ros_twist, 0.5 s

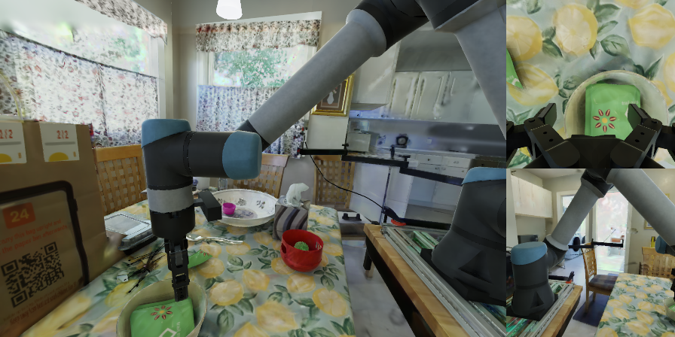R 606 132 91, -6 -2 -100, -56 83 2, 85. Camera 426 452 395, 15 -97 -21, -98 -16 7

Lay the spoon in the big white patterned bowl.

twist: {linear: {x: 0.039, y: -0.266, z: -0.007}, angular: {x: -0.17, y: 0.42, z: -0.52}}
gripper: {position: 0.036}
